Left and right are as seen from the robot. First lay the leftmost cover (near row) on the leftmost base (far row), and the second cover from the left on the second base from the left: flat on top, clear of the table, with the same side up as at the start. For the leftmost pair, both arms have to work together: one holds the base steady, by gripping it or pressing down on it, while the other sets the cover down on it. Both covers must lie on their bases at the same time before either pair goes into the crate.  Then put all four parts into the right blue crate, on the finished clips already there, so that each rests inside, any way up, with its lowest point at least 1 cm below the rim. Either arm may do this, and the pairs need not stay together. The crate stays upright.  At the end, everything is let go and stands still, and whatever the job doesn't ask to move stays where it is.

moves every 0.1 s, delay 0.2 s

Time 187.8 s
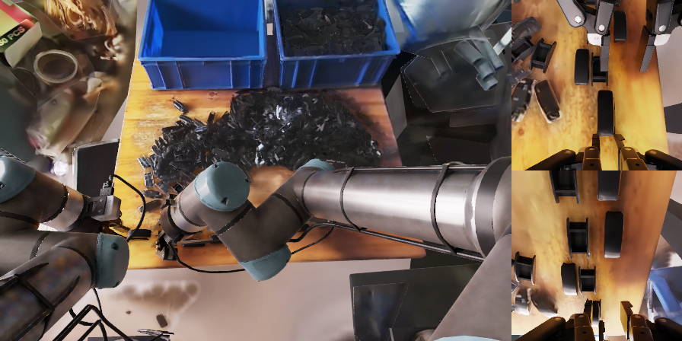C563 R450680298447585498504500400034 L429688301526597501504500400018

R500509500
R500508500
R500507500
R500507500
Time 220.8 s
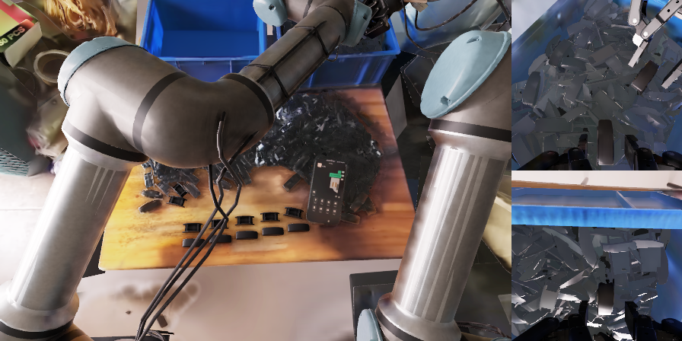C563 R572660440447585497505500400045 L546661436526594522564500423044

R500471500 L500471500
R500480500 L500481500
R500488500 L500488500
R500492500 L500492500
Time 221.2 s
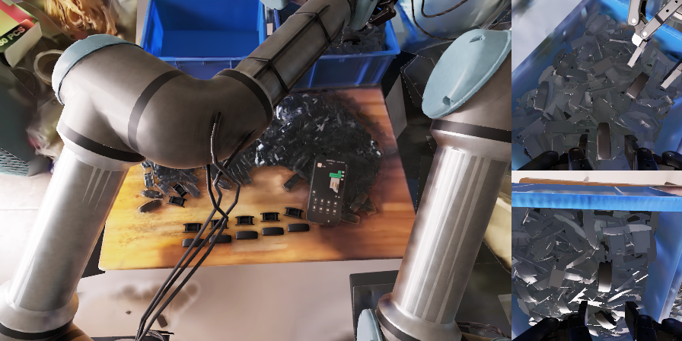C563 R572651440447585497505500400045 L546652437526594522564501423044

R500494501 L500495500
R500495501 L500497500
R500496501
R500497500
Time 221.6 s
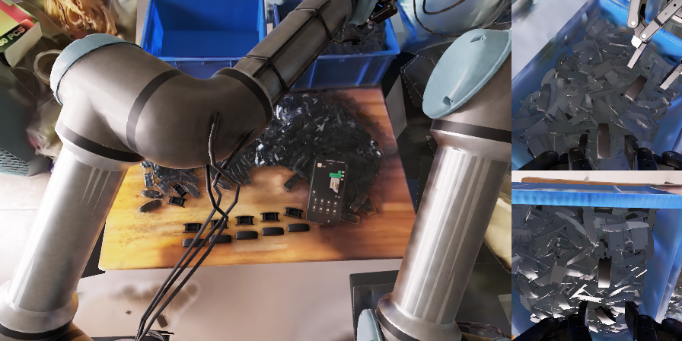C563 R572649440447585497505500400045 L546649437526594522564501423044

hold
L500502500
L500502500
L500502500
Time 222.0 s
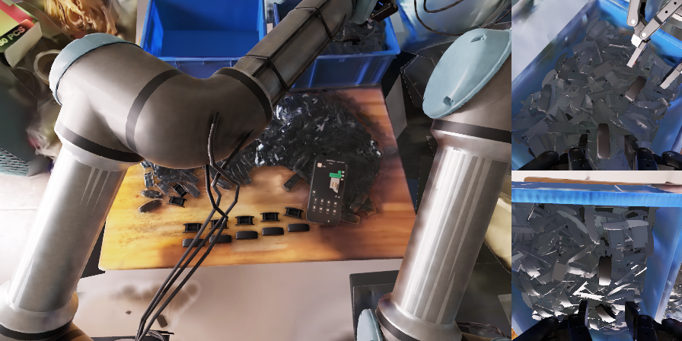C563 R572648440447585498505500400045 L546649437526594523564501423044

R501502500 L500502500
hold
hold
hold
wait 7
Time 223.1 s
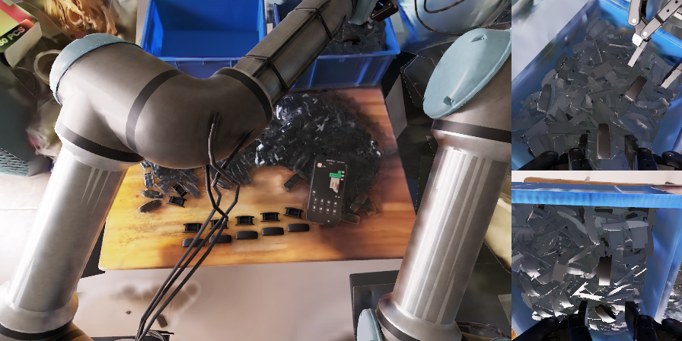C563 R572648440447585498505500400045 L546649437526594523564501423044

hold
hold
hold
hold
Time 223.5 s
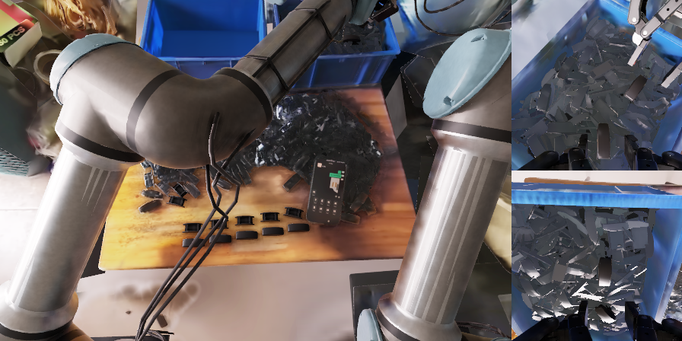C563 R572649440447585498505500400045 L546649437526594522564501423044

done
